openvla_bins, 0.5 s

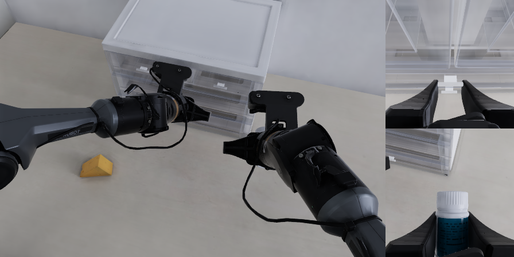R 135 37 592, 4 4 100, 100 5 -4, 32. L -29 -56 745, 19 -14 97, 96 25 -15, 29. Camera 692, 0 -56 -83

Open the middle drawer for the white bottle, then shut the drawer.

128 128 128 128 128 128 70 116 166 103 128 128 128 62
